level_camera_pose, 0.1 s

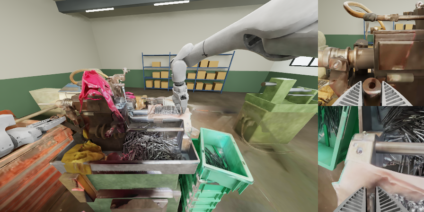R 166 337 565, 22 94 26, -97 23 0, 14. L -550 282 407, 0 15 99, 100 1 0, 29. Base. Camera 359, 0 45 89, 100 0 0
R541584391522594526403523500014 L363571352500515599600501500029 B500500500

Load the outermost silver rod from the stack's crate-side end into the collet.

R541584392522594526402522500014 L363571351501516599600500499000
